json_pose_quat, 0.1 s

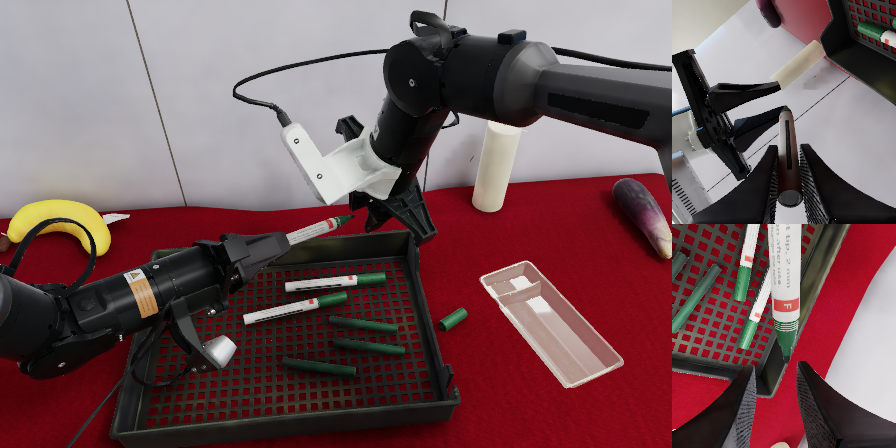R 432 -53 162, 29 19 -94, 83 43 34, 25. L 376 53 171, 53 -84 -16, 45 43 -79, 13. Camera -16 6 570, 73 -4 -69, -8 -100 -3
{"right": {"position": [0.432, -0.053, 0.162], "rotation": [0.074, 0.507, 0.844, 0.159], "gripper": 0.025}, "left": {"position": [0.376, 0.053, 0.171], "rotation": [0.370, 0.034, 0.760, -0.533], "gripper": 0.013}}

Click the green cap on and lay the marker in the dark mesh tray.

{"right": {"position": [0.425, -0.086, 0.146], "rotation": [0.063, 0.505, 0.851, 0.129], "gripper": 0.026}, "left": {"position": [0.376, 0.054, 0.170], "rotation": [0.368, 0.031, 0.761, -0.533], "gripper": 0.000}}
